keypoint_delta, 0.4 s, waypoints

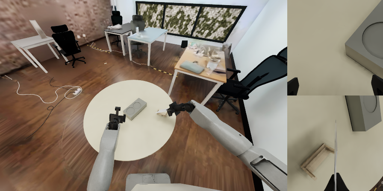R 218 687 443, -55 77 33, -40 -59 70, 2. L -225 760 427, -8 64 76, 99 14 -1, 89. Base. Camera 893, 1 75 66, 100 -1 0

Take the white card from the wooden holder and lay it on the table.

R524561468452453515455450497
